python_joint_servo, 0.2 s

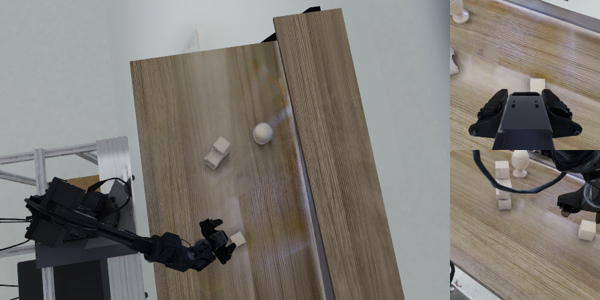R joints -31 -2 37 42 42 -82, 290 -93 88, 49 18 -86, 37 -93 1, 50. Camera 293 -71 1045, 3 18 -98, 99 -15 0
arm.servo_j([-0.542, -0.042, 0.653, 0.741, 0.732, -1.432])
arm.gripper.move(0.050)

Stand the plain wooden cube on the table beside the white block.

arm.servo_j([-0.336, -0.208, 0.673, 0.640, 0.801, -1.266])
